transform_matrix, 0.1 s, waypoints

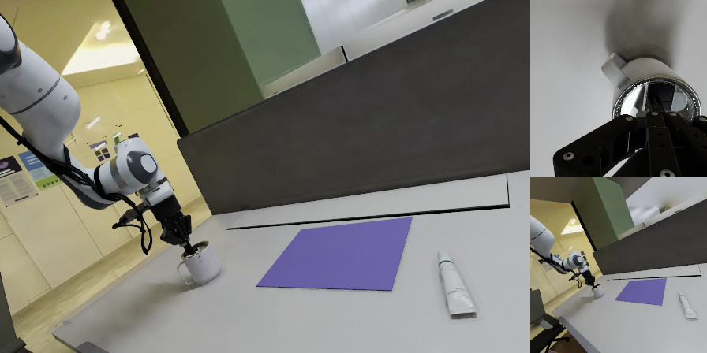R 545 354 106, 1 0 -100, 95 32 1, 0. Camera 111 -434 382, 72 66 -20, 55 -73 -40
matrix: -0.324 0.946 0.009 0.545 0.946 0.325 -0.002 0.354 -0.005 0.008 -1.000 0.106; gripper: 0.000

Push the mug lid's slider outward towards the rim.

matrix: -0.284 0.959 -0.007 0.554 0.959 0.284 -0.003 0.352 -0.001 -0.008 -1.000 0.118; gripper: 0.014
